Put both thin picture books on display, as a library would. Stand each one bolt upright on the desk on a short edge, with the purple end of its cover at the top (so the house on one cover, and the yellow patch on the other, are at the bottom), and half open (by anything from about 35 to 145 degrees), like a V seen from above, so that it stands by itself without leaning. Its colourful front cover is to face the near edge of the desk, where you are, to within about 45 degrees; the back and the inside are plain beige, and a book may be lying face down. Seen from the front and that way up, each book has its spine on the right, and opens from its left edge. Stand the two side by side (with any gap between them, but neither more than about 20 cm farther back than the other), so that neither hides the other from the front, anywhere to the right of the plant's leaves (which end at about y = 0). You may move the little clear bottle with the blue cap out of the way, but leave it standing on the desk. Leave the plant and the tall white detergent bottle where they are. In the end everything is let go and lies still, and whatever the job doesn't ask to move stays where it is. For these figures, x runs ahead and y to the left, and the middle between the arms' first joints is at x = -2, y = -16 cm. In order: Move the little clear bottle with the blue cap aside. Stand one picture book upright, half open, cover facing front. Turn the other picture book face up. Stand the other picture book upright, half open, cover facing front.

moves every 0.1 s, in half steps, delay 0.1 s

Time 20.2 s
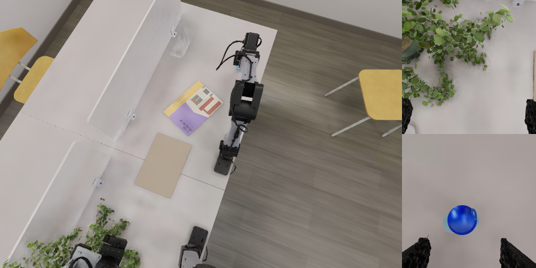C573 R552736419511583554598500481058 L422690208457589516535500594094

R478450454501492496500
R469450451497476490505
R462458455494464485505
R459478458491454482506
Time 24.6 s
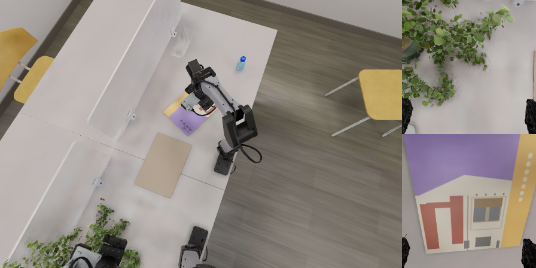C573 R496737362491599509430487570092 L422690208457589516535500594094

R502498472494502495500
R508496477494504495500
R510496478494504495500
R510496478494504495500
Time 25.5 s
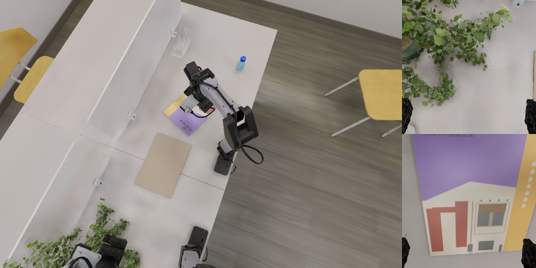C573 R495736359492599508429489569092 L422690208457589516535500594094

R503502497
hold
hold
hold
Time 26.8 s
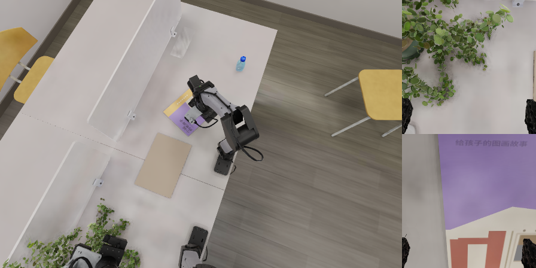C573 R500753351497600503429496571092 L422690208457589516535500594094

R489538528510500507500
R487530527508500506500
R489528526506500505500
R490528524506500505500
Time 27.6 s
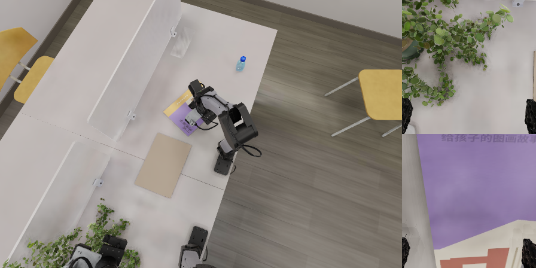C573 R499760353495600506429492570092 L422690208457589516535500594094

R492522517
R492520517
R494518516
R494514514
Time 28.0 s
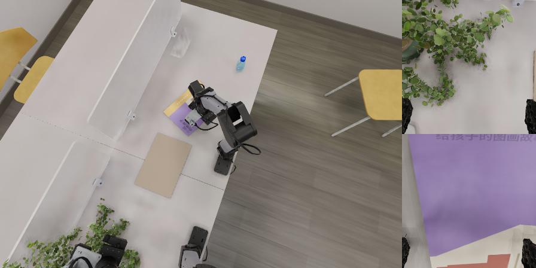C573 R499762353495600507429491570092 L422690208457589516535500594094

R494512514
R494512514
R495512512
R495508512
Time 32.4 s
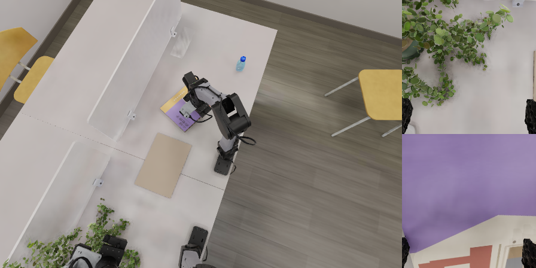C573 R492758362494600508430490571092 L422690208457589516535500594094

R498500499
hold
hold
R499492498
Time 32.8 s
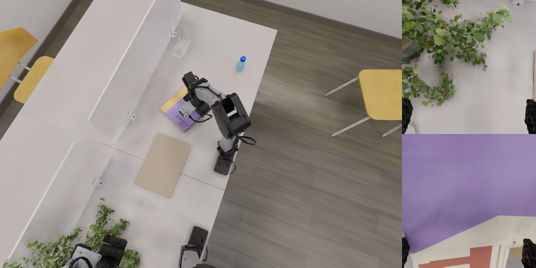C573 R492759362494600507430490571092 L422690208457589516535500594094

R499484498
R505478494
R508472491503500503500
R516474483505500503500
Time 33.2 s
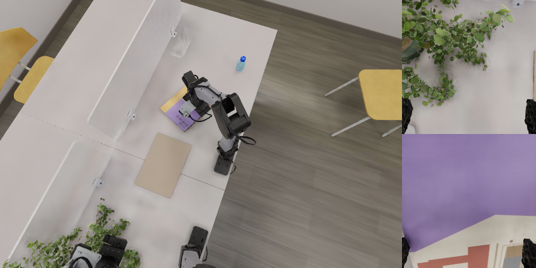C573 R492757362493600507430490571092 L422690208457589516535500594094

R522474481507500504500
R525488478507500504500
R530506473
R527520478502498501500
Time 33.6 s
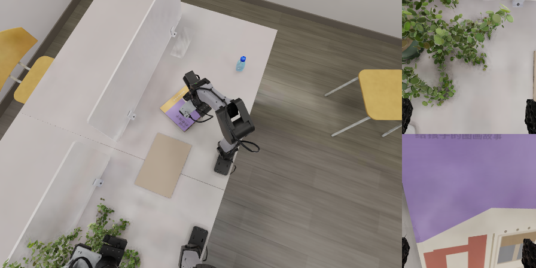C573 R492754360490599510431486571092 L422690208457589516535500594094

R521522488505498503500
R514520498509498504500
R509516508512498505500
R505514511512498505500
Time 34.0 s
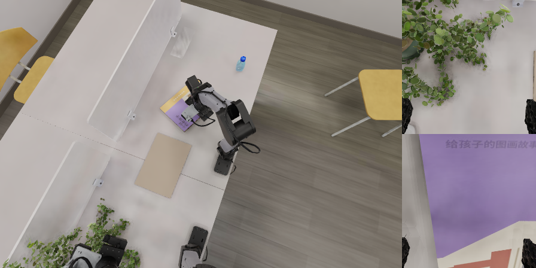C573 R494758357490599507431488571092 L422690208457589516535500594094

R505510511509498504500
R505512511509498502500
R507516510507498502500
R507520508506498500500
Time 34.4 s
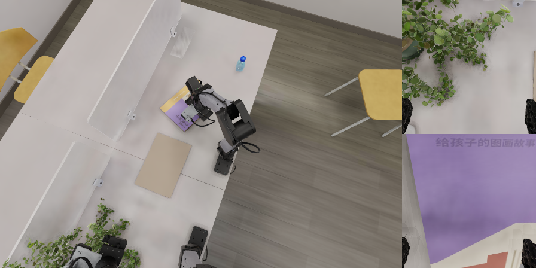C573 R494759358489599510431485571092 L422690208457589516535500594094

R509520504
R511518501
R513516501
R513514501
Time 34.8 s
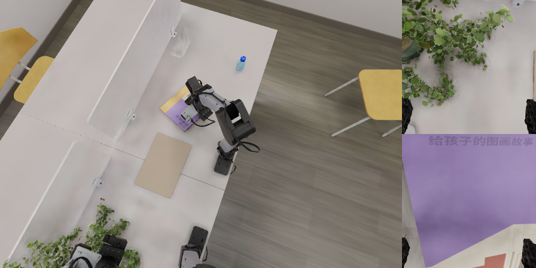C573 R493760358488599511431484571092 L422690208457589516535500594094

R515514500
R513512501
R509506502
R505502503
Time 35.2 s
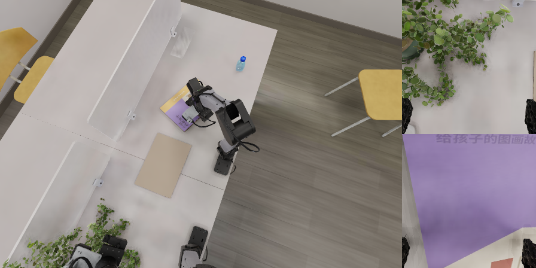C573 R494761358488599511431484570092 L422690208457589516535500594094

R503500503
hold
R504500501
hold
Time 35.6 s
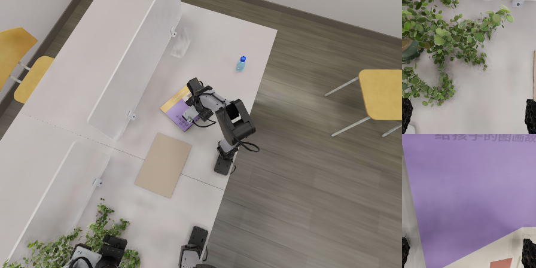C573 R494761358488599511430483570092 L422690208457589516535500594094

hold
hold
hold
R495500506
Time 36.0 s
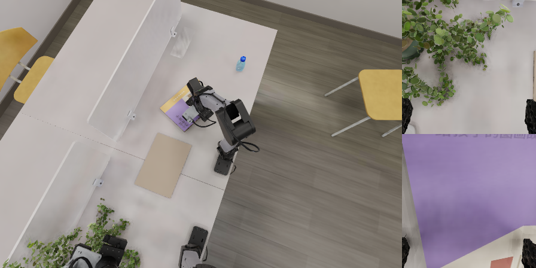C573 R495761358488599512430483570092 L422690208457589516535500594094

R490502509
R485500515
R481496520
R481494520
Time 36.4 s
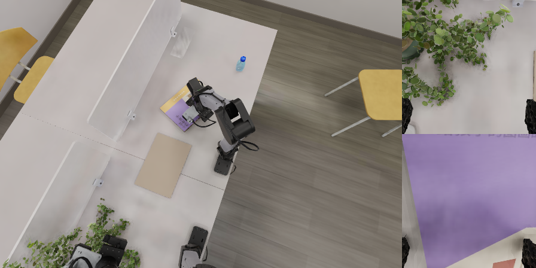C573 R495762358490599510430485570092 L422690208457589516535500594094

R478490525506502505500
R477486528508502506500
R475482528508502506500
R473478531509502508500
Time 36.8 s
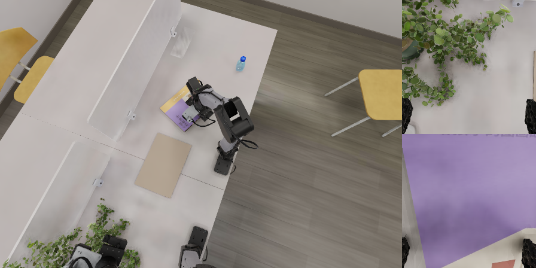C573 R495762359490599509430486570092 L422690208457589516535500594094

R473474529511502509500
R474472526511502509500
R474470524509502510500
R474466524510502512500
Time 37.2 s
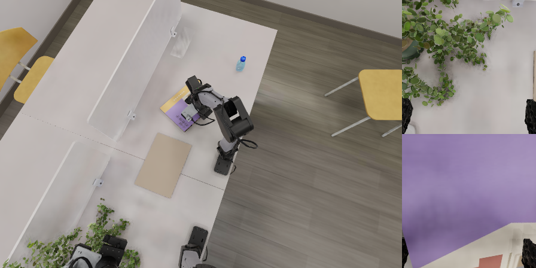C573 R493761361489599512430484570092 L422690208457589516535500594094

R472462525512502511500
R472462525512502513500
R470458525512502513500
R468454526513502515500
R466452526515502516500
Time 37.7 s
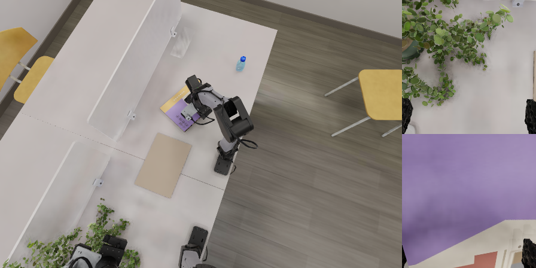C573 R493761362488598513430483569092 L422690208457589516535500594094

R467452524515502516500
R467452524513502517500
R471456521516502520500
R472458518519502524500
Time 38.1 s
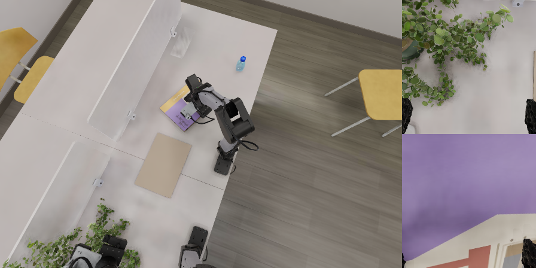C573 R492759363487598515431480569092 L422690208457589516535500594094

R473462516523500529500
R476472511523500529500
R476478511523500529500
R475478514523500529500
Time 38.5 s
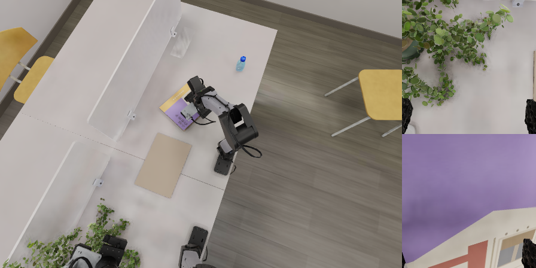C573 R492757363480595523432470567092 L422690208457589516535500594094

R472474518525500530500
R469470522525498530500
R467464524525498530500
R466458526525498530500
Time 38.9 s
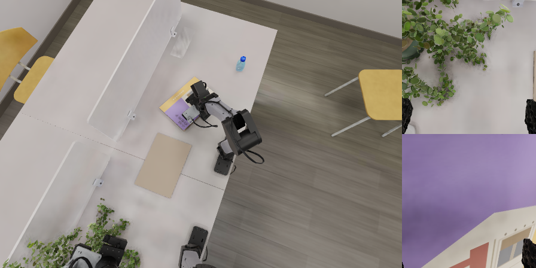C573 R491758363473591530435460565092 L422690208457589516535500594094

R468450526523498529500
R467446524520498525500
R469436523517498524500
R467428524517498522500
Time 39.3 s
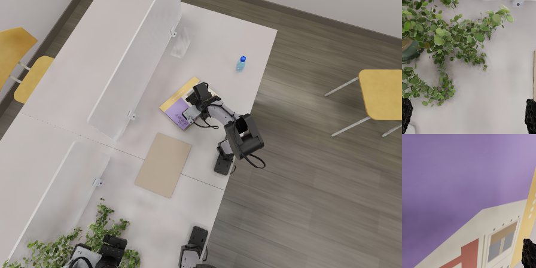C573 R490756364467587536438452562092 L422690208457589516535500594094

R469418523516498520500
R469410522514498519500
R461404530514498519500
R454404536512498519500
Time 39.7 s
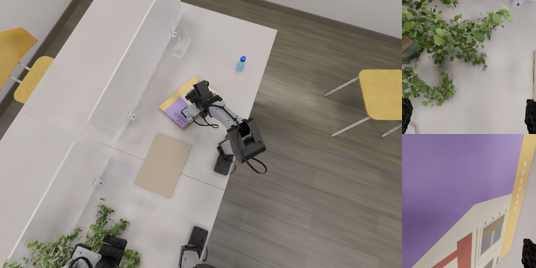C573 R489750366464585539440447560092 L422690208457589516535500594094

R452412535508500514500
R455422532505502511500
R454436528499502504486
R457448525495504497486
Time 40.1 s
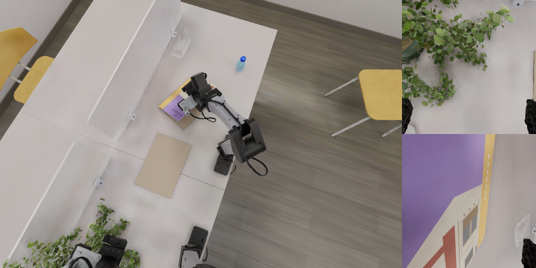C573 R485739371461582543442442557089 L422690208457589516535500594094

R456450529493506492481
R457450531494508487488
R458456533491508484482
R459464533491510482487
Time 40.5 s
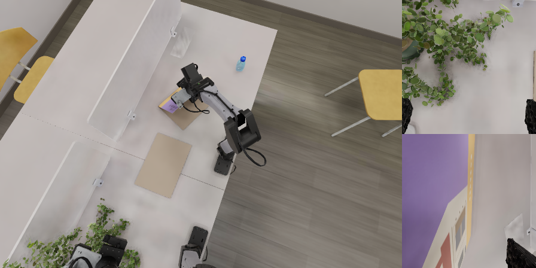C573 R478733377467585541439447559064 L422690208457589516535500594094

R473476520492508486493
R477482515492508486487
R478484511490508486487
R471480517492508488494
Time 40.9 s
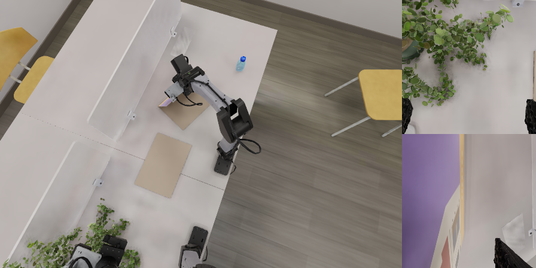C573 R474731381475589538435456562046 L422690208457589516535500594094

R476482511494506493500
R481484506493506492488
R483486505493504492488
R477486509493504492493
